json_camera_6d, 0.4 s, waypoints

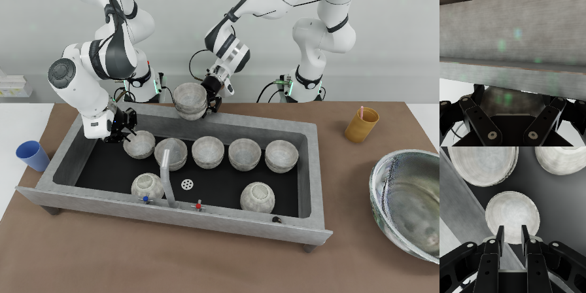R -302 -37 934, 16 38 91, -65 74 -19, 25. L -102 -125 1022, -47 77 -43, 88 40 -25, 86. Camera 895, 2 -58 -81
{"right": {"position": [-0.302, -0.037, 0.934], "rotation": [0.744, 0.561, -0.362, -0.649, 0.736, -0.192], "gripper": 0.025}, "left": {"position": [-0.102, -0.125, 1.022], "rotation": [0.021, 0.501, 0.865, 0.881, 0.399, -0.252], "gripper": 0.086}}

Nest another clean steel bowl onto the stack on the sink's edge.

{"right": {"position": [-0.340, 0.006, 0.968], "rotation": [0.698, 0.590, -0.407, -0.687, 0.712, -0.147], "gripper": 0.026}, "left": {"position": [-0.102, -0.125, 1.022], "rotation": [0.020, 0.500, 0.866, 0.882, 0.399, -0.251], "gripper": 0.082}}
